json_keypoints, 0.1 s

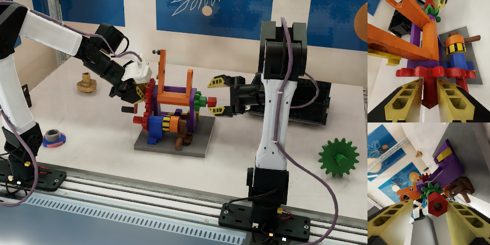R 319 -105 131, 7 96 -26, -57 -17 -80, 55. L 300 85 121, 34 -65 -68, -92 -7 -39, 22. Camera -816 -344 756, 82 23 -52, 27 -96 0
{"right": {"points": [310.3, -221.0, 162.0, 340.5, -99.0, 161.6, 297.7, -111.7, 101.1]}, "left": {"points": [259.8, 163.6, 202.9, 281.0, 84.0, 113.2, 319.5, 86.8, 129.5]}}

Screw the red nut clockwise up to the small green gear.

{"right": {"points": [304.4, -221.7, 154.5, 335.5, -99.8, 151.4, 287.4, -112.7, 94.1]}, "left": {"points": [259.8, 163.6, 202.9, 291.1, 84.7, 117.5, 309.5, 86.1, 125.3]}}
